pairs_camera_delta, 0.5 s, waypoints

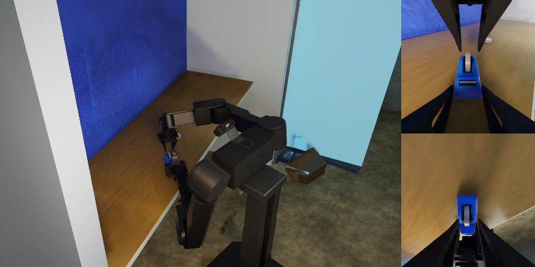R -168 85 1927, 4 89 46, 95 -18 26, 36. L -147 167 1892, -29 -19 94, 95 -18 26, 54. Base. Camera 1230, 0 -83 -56

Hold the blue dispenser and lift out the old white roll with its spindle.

R: position x=-1 y=+5 z=+1 grip=+1 | L: position x=+0 y=+0 z=+0 rotation rx=+0.2 ry=-0.4 rz=+0.1 grip=-4 | base forward=+0 left=+0 turn_left=+0.0
